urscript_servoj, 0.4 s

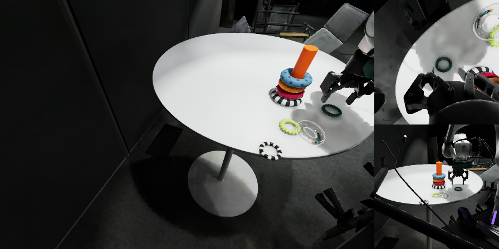R joints 18 20 -28 -139 21 156 6, 480 -109 43, 2 -2 -100, 53 85 -1, 75. Camera 265 536 423, 62 -29 -73, -42 -91 1
servoj([0.3221, 0.3447, -0.4899, -2.4273, 0.3676, 2.7284, 0.1051])
rq_move(38)

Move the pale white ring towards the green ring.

servoj([0.4900, 0.1176, -0.5589, -2.6367, 0.1739, 2.7319, 0.3741])
rq_move(122)
